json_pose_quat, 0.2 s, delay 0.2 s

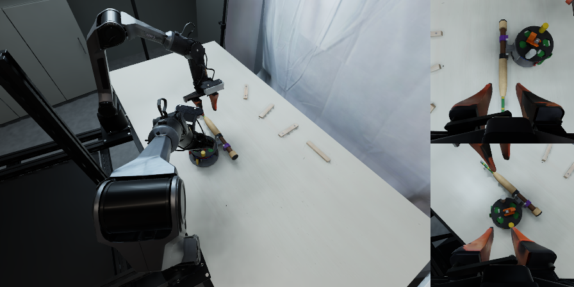R 185 -31 138, 36 31 -88, 65 -76 0, 32. L 325 110 104, -1 -42 -91, -100 5 -1, 45. Camera 14 -423 688, 33 51 -79, 84 -54 1
{"right": {"position": [0.185, -0.031, 0.138], "rotation": [0.086, -0.909, -0.338, -0.229], "gripper": 0.032}, "left": {"position": [0.325, 0.110, 0.104], "rotation": [0.152, 0.672, -0.709, 0.150], "gripper": 0.045}}

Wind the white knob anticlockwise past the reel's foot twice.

{"right": {"position": [0.181, -0.034, 0.139], "rotation": [0.085, -0.908, -0.341, -0.230]}, "left": {"position": [0.326, 0.112, 0.107], "rotation": [0.147, 0.678, -0.704, 0.151], "gripper": 0.046}}
